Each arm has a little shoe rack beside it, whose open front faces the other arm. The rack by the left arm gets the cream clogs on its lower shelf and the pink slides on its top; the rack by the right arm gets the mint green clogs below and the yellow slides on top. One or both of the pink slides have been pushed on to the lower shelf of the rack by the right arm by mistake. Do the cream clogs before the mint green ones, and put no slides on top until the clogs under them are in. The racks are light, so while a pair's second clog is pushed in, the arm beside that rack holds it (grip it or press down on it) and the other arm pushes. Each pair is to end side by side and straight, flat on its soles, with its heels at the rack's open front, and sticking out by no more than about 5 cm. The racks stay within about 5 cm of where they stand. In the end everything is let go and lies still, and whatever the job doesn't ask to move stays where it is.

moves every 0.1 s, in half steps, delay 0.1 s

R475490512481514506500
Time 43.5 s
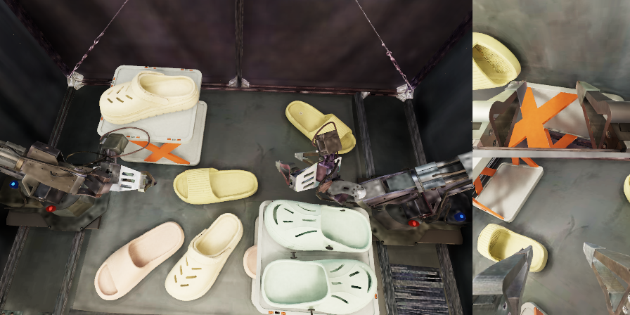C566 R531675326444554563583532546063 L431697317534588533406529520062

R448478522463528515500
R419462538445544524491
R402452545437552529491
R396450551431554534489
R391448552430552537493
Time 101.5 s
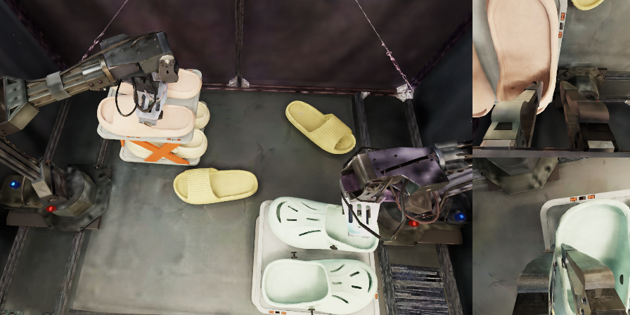C566 R563658288526597496484500401005 L445651341463593495501495400020

R492486499 L502492501
R492488499 L500494500
R492488499
R492486499
R494490500
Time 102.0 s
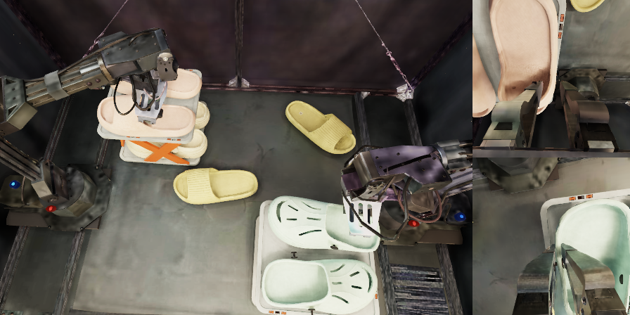C566 R563657288525597496484500401005 L446650341465593495501495400020

R496494501
hold
hold
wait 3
R472500503502524501496
R441500505504548501496
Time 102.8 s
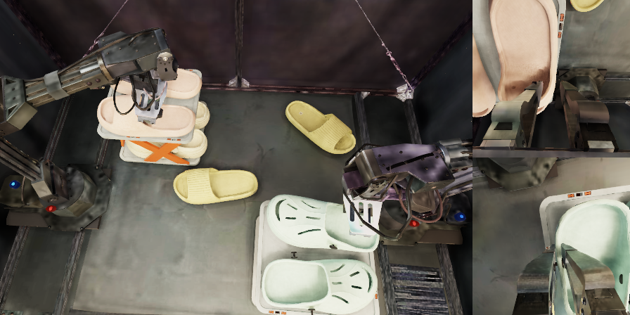C566 R562655288523597495481500402005 L446650341465593495501495400020

R408500511504572501496
R387502514504584501496
R380500512501588503496
R378500509501586504496
R382500504498588506496
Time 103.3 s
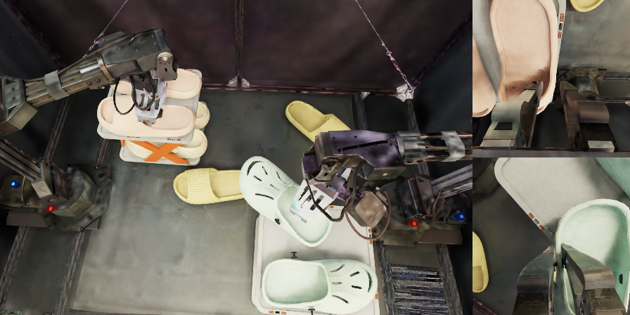C566 R541655290517598487428503431005 L446650341465593495501495400020

R383502502498588506496
R382510498496588505496
R382514493497588503496
R381526489499586502496
R381534484499586502496
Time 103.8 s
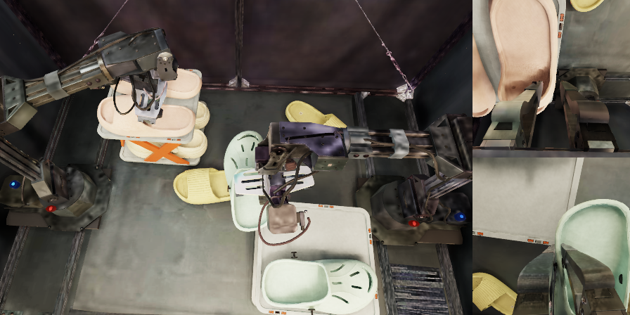C566 R515658291503598480400502497005 L446650341465593495501495400020

R379548476502586501496
R381556465502586501496
R380564455501584503496
R380570450501582504496
R383574445502582505496
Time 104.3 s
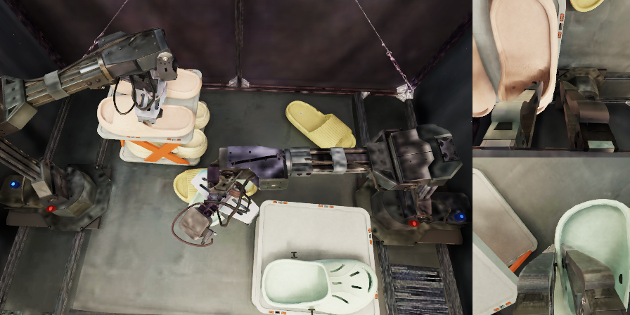C566 R489673286493598484425505565005 L446650341465593495501495400020

R389576441504584508496
R405572438504582506496
R420570432506580502496
R451556441506568500496
R478542448504554499496
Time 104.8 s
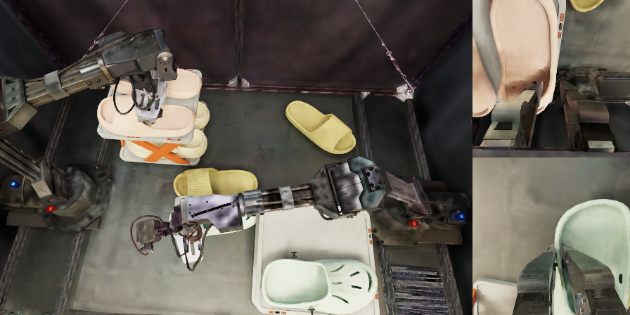C566 R468694276488599496485502599005 L446650341465593495501495400020

R518518460503530503496
R546504471502512505496
R572490482500502506496
R585472487499498510496
R583476492499498510496
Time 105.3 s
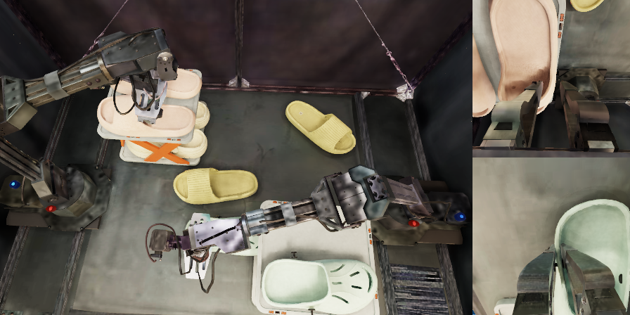C566 R476704270492600501506500600005 L446650341465593495501495400020

R580486494499496510496
R555502494499496508496
R532510492499496508496
R517504493500498506496
R511500491
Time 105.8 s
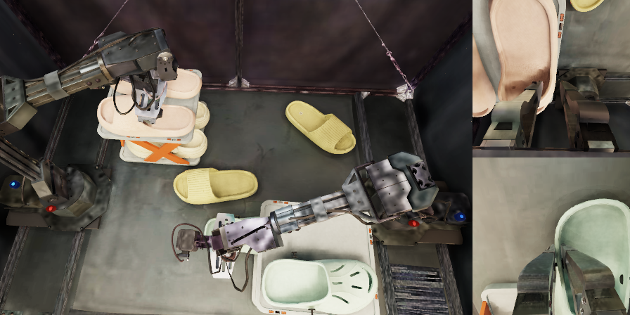C566 R488706270488599501505500600005 L446650341465593495501495400020

R510496495
R509496492
R509496492
R509496492
R506494494
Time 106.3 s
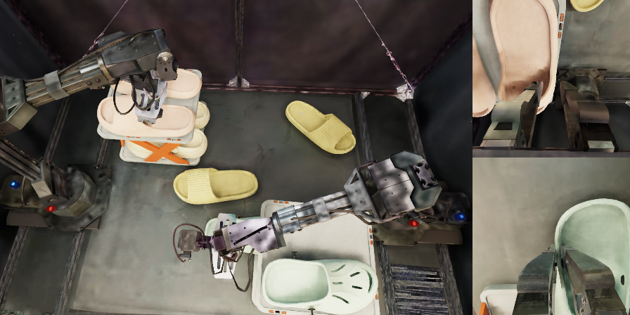C566 R489706270487599501505500600005 L446650341465593495501495400020

R504494495
R503496492
R502496494
R500496494
R499496496
R501498496
R499496496
R499498496
R499498497
hold
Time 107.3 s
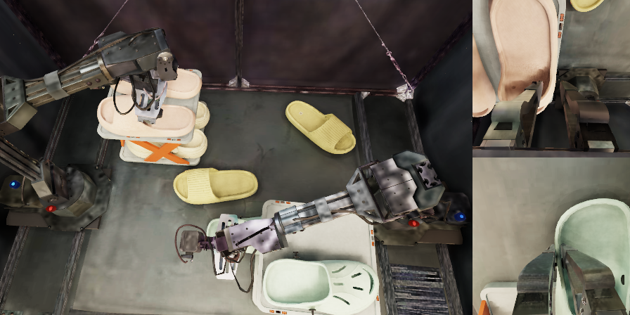C566 R490706270487599501505500600005 L446650341465593495501495400020

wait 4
R498498499
R497498501
R496498501
hold
R497500501500500500514 L511520480509524499500
R497500501500500500514 L521538463515548499500
R497498501500500500510 L533556440522574499500
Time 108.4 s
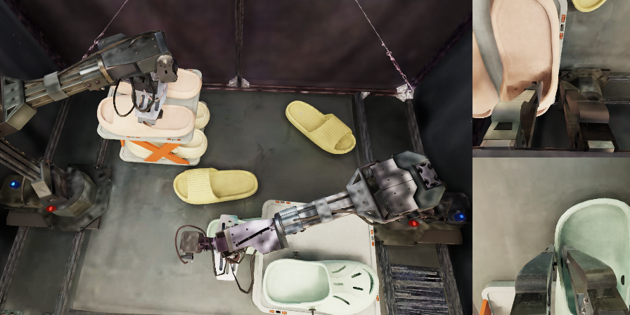C566 R490706269487599500505500600012 L446651341465594500494498400021

R496498505 L539566431525586500500
R498500506 L540570433528590499500
R500502506 L538572437528592499500
R502466507 L537572441528592497506
R507434504 L537572443528592499506
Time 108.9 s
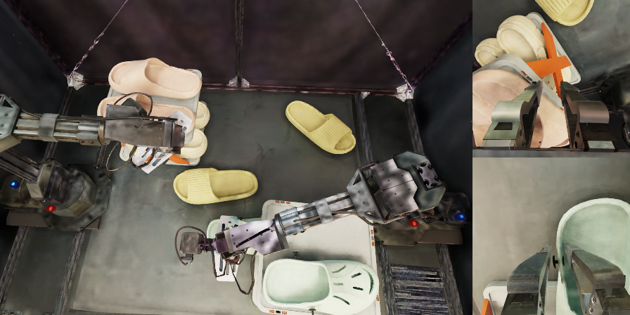C566 R490706269487599500504501600018 L454664327476591534440514421021

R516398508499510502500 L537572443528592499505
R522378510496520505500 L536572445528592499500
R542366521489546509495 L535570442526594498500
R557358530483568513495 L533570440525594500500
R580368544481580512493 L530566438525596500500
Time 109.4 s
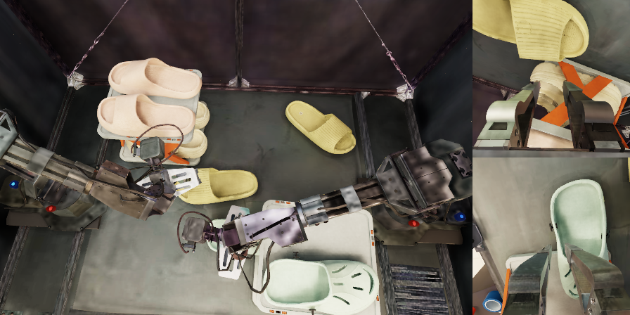C566 R495683270484599499524505597015 L462681313515581557404525489027

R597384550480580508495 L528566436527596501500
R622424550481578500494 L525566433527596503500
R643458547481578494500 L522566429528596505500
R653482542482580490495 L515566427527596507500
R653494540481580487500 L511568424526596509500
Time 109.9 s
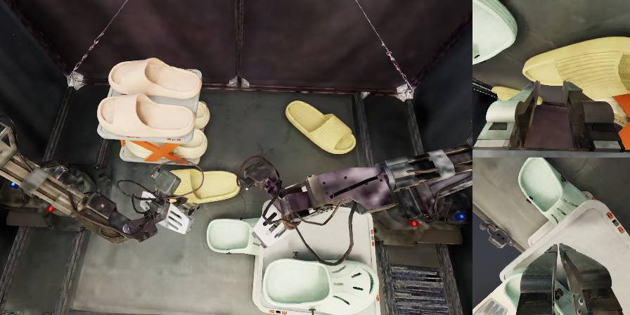C566 R519660279477597496576521562001 L468694299554571546422522558027

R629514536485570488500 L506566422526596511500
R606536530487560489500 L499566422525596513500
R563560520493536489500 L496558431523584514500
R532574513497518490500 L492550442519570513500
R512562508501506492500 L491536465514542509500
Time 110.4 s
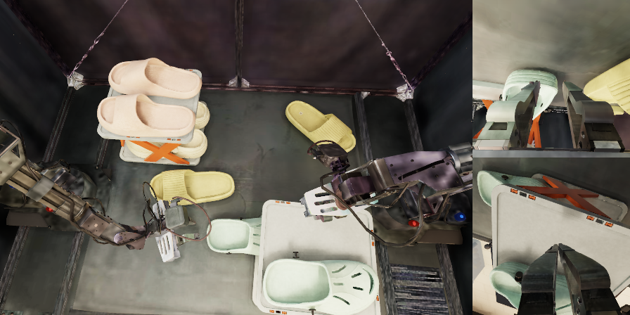C566 R542661284478597494595523520000 L470705283571569514476505597027

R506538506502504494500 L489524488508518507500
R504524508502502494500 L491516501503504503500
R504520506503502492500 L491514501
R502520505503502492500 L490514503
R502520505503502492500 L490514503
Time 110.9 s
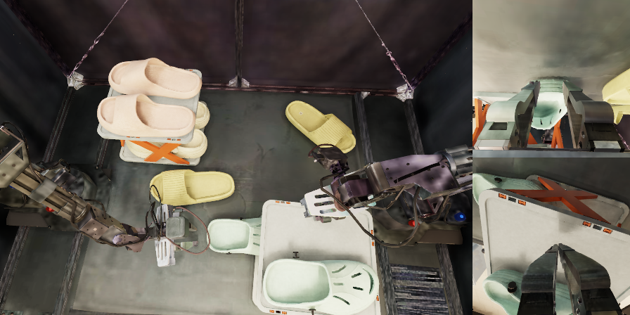C566 R543665285478597494596523518000 L470707280571570507488501599027

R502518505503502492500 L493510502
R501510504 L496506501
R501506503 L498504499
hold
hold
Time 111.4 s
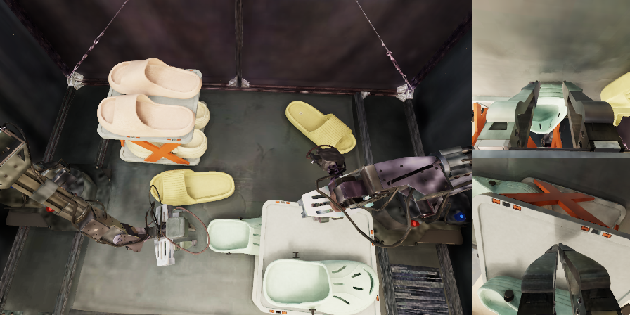C566 R543667285481598495596520518000 L469708281570571508488500599027

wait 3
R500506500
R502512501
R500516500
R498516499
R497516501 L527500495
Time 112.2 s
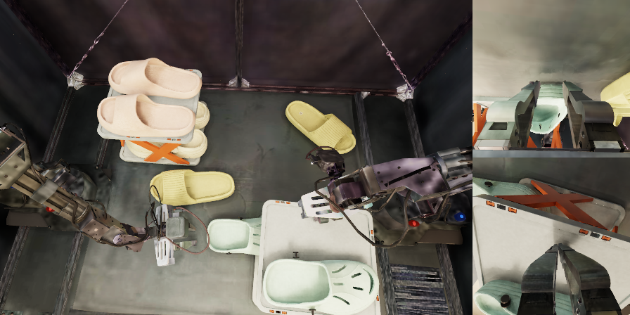C566 R543669285481598496597519517000 L469708281570571508488501599027

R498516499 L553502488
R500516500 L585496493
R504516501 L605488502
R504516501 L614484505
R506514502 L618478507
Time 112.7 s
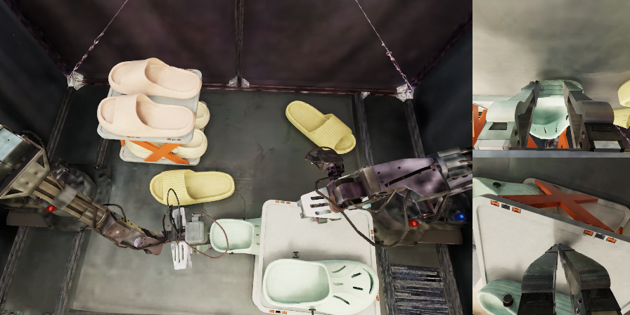C566 R542669285479598495596522517000 L482709279569572508490499599027

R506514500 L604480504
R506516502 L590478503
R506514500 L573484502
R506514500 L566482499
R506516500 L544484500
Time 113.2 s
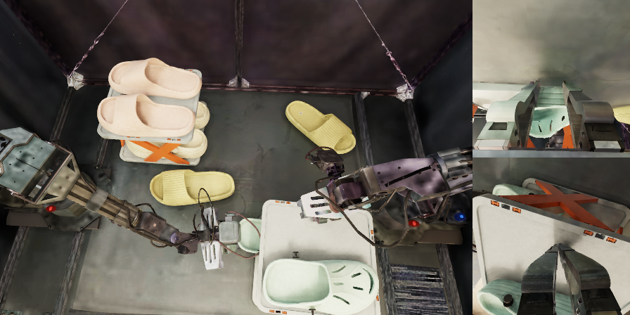C566 R542669285479598495596522517000 L500708279569572508489499599027

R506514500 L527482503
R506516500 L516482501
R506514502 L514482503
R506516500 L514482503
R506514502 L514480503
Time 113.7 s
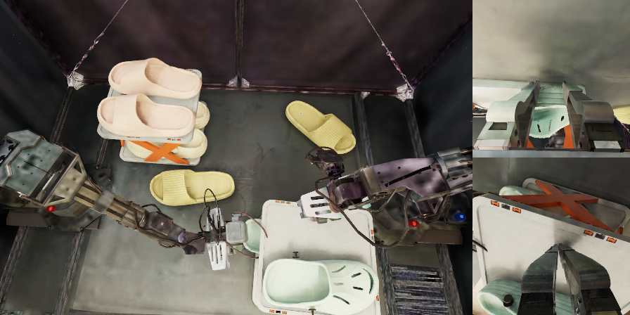C566 R542669285478598495596522517000 L503708278569572508489500599027

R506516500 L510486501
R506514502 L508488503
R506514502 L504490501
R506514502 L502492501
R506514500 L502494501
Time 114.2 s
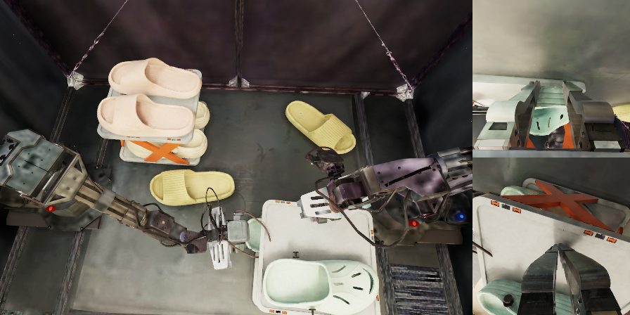C566 R542669285478598495596522517000 L504707279570571508489500599027

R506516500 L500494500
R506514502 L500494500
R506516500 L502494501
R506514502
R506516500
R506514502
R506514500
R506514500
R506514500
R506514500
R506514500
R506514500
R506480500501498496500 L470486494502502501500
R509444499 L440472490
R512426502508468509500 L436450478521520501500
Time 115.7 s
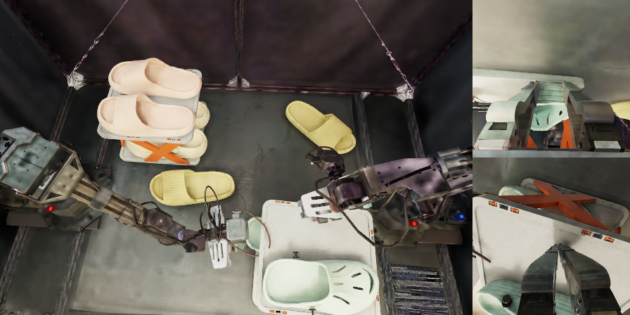C566 R543668286481598496597520517000 L503704279571570508488501599027

R513418505512438525500 L445440464541536504500
R521424507518420534500 L471436461556548504500
R525428507522416535500 L490440463561550506500
R527440507523422531500 L507438460563552507500
R527454507521432524500 L514436458564554505500
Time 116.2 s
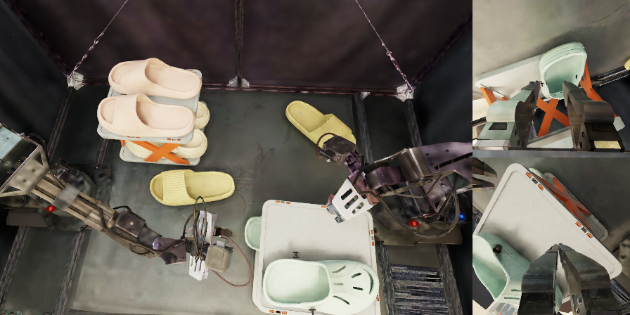C566 R547654287468595494575529559000 L497691274573568510517469594027

R516476503514460515500 L517436457563556507505
R506490502504484506500 L516438453561556508505
L517440451561556508500
L516442453560556510500
L518448453560558510500
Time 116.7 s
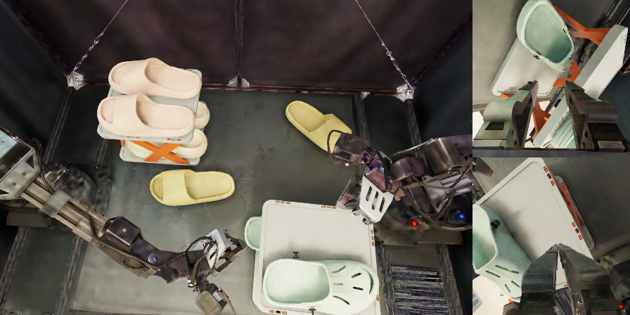C566 R551649288460591493552529581000 L502673266575565511555428543032

L517454451559558512500
L519464451559558512500
L518474449559558514500
L519482450559560514500
L519486450559560514500
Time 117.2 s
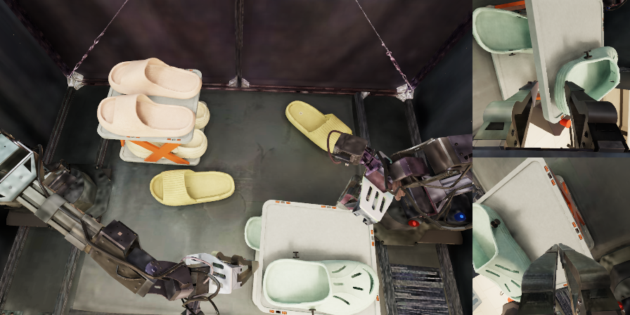C566 R551649287460591492551529581000 L507660258576565507565428474032

L521490450557560513500
L520492448557562513500
L520498448557564511500
L520502448557564511500
L521506444554566510500
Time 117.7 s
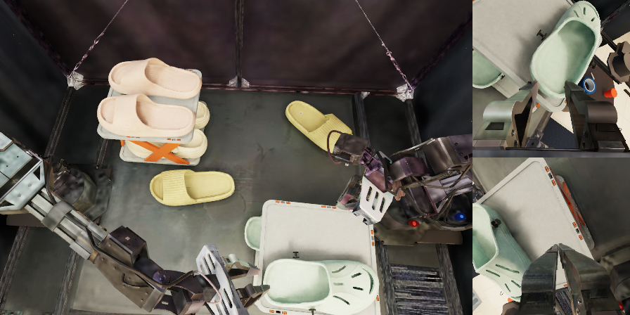C566 R551649287460591492551529581000 L512654250574568503540459418032

L523510446552566509500
L521516452546560507500
L518516460542552506500
L513520475523530506500
L506520489509512505500
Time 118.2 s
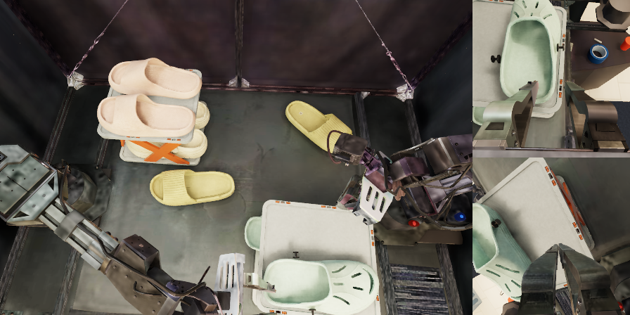C566 R551648287460591492551529581000 L516652241571570495497496400032

L502522494
L501522496
L502522494
L502520494
L501516496
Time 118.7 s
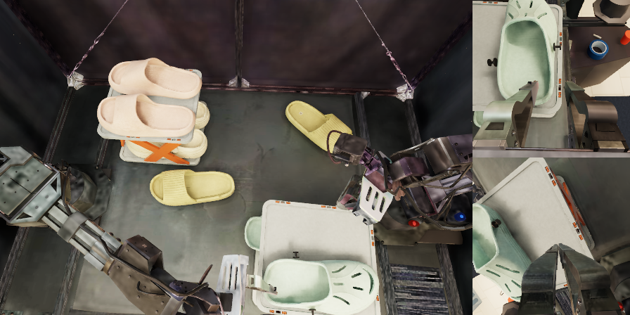C566 R551648287460591492551529581000 L516653240570571494494498400032

L501510496
L501504498
hold
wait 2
L525522500
L551544499
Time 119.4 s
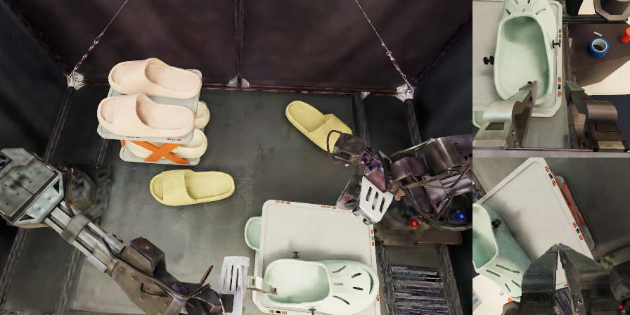C566 R551648287460591492551529581000 L517655240569572494493498400032

L563554502
L561554502
L537530502500498500468
L515510499498500499468
L501502496498500499482
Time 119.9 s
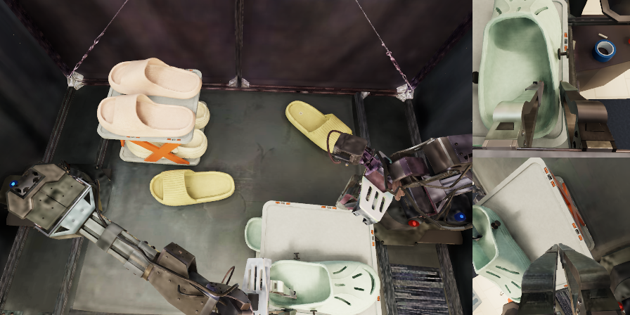C566 R551648287460591492551529581000 L528664240569572495494498400012

L500502500500500500495
hold
hold
L499480497
L499456497
L498440499
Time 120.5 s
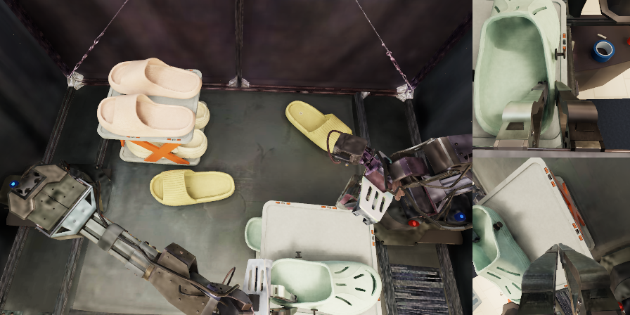C566 R551648287460591492551529581000 L528663239569572494494498400006

L498438499
L498458499
L498476499
L498486499
L498488499
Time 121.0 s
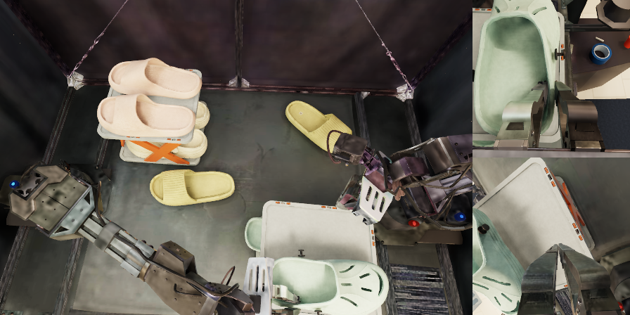C566 R551648287460591492551529581000 L528656239569572494494498400006

L500488500
L500488500
L499490497
L499492497
L500496500
L499494497
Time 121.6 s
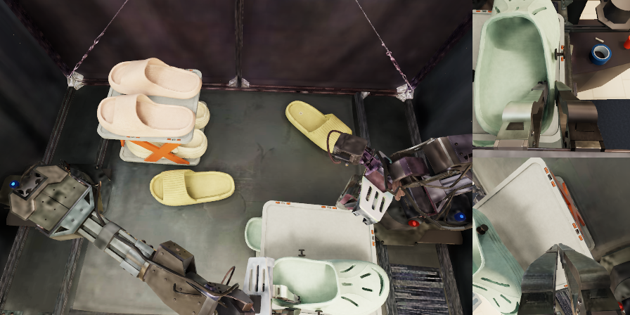C566 R551648287460591492551529581000 L528655240569572495494498400006

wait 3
L498496499
L466506505501490503496
L432510506500480506496
L383506509501468504496
L353496511501464503496
L339496519505464498496
L335504526508464496496
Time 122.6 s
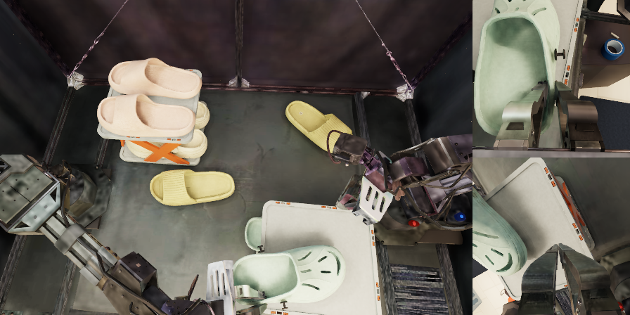C566 R551648287460591492551529581000 L508657241567574509515498401006

R493506477507478498500 L338512533507468492496
R486514453513456494500 L340522536507472492496
R479524425518434491500 L362550533507488492496
R477526414520424490500 L378576528506504494496
R475528405522420493500 L417614520503526497496
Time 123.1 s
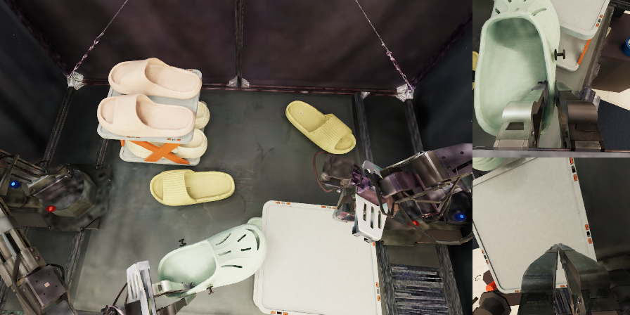C566 R549651279466594489527520594000 L474661246568570523534498406006

R476528403521420494500 L444642515502544501496
R479528402519418494500 L464654511502554505496
R481530407518418496500 L471652509504556508496
R485534421516430495500 L476622513504544508496
R489538433516440497500 L475600517508534509496
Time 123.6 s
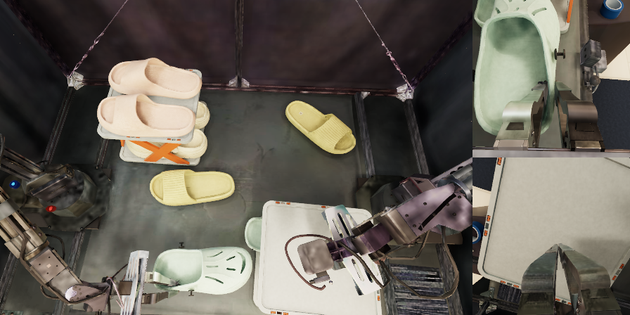C566 R544659259480597488465504594000 L463687246572569497500495400006

R495544458510464497500 L479568518508518507496
R497548478503484499500 L485546518508506507496
R501532492 L492532518507500504496
R504518499 L494530519506498506496
R506506500 L494528519506496506496
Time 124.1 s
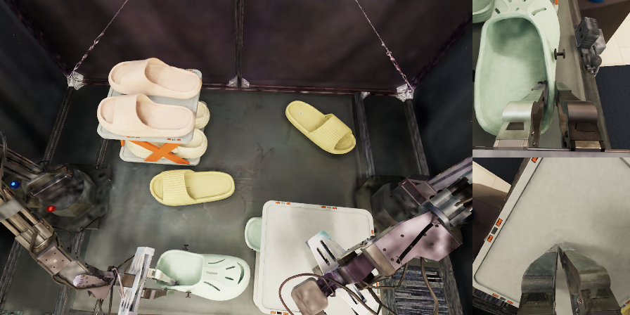C566 R542667252484598490447500585000 L461694247570570488487496401006

R506504502 L495528520506496506496
R506504500 L495522515505498504496
R506502502 L498512512
R506502500 L500506506
hold
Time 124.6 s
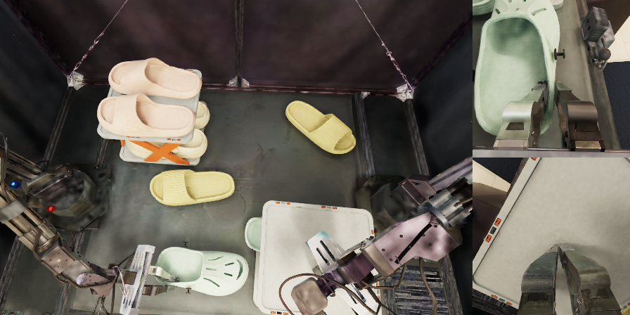C566 R543668252484598490446500584000 L460697249569572491488498401006

hold
hold
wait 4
R500506500
R499512502
R499514502
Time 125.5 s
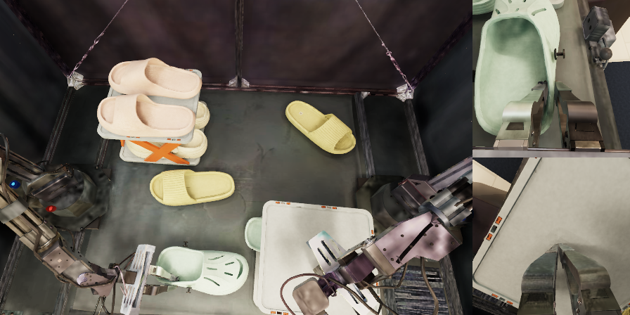C566 R543669252484598489446500584000 L460698249569572491489498401006

R500514500
R500516500
R500518500
R500518500 L533502496
R500516500 L566504493
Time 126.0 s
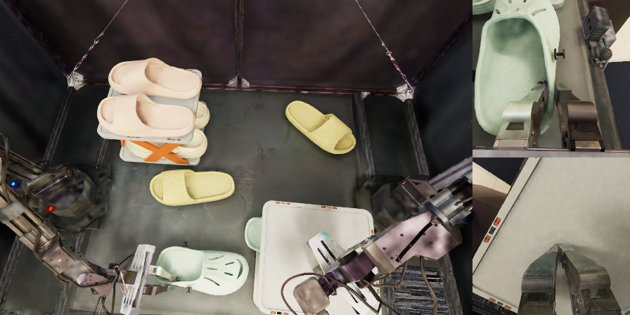C566 R543670252482598488446500584000 L461698249568572491489498401006

R501514503 L599502489
R501514503 L615500486
R501514503 L620502484
R503516503 L620498482
R501514503 L619496479
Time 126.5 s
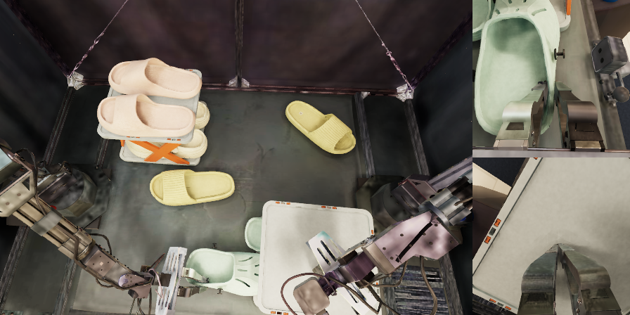C566 R543670252482598488446500584000 L482701248568573492489500401006

R501514503 L615496478
R501514503 L610494474
R501514503 L605494477
R501514503 L595492482495500496496
R501512503 L586494485
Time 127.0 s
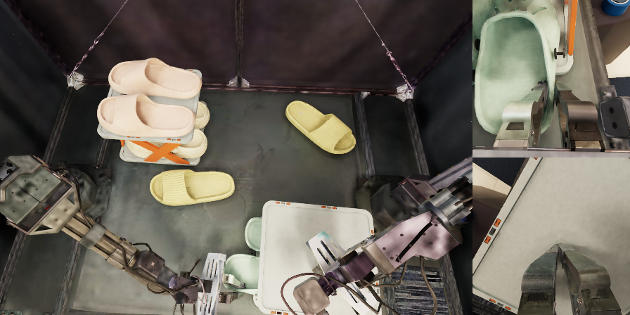C566 R543670252482598488446500584000 L505704245568573492489500401006

R501514503 L577492486495500496496
R501514503 L573492491495498496496
R501514503 L548488495494498498496
R501514503 L525488500
R501514503 L514488503
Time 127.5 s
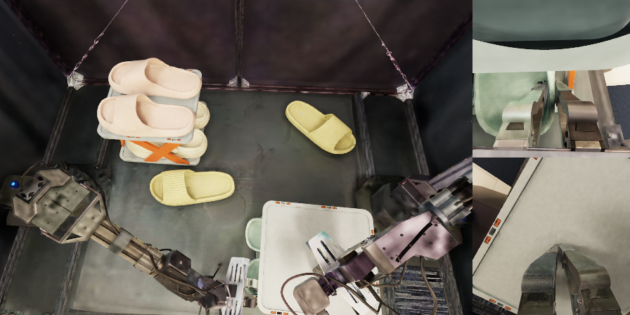C566 R543670252482598488446500584000 L518705242568573491488499401006

R501514503 L510488501
R501514503 L509490503
R501514503 L509490503
R501514503 L508490503
R501514503 L508490501
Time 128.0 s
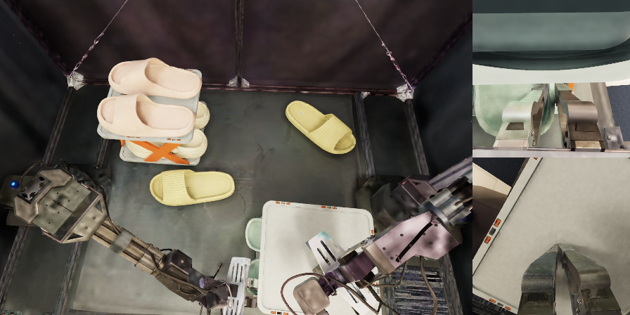C566 R543670252482598488446500584000 L518704242568573491489498401006

R501514503 L508492503
R501514504 L504492501
R501514503 L501494498
R501514503 L498494493
R501514503 L498494493
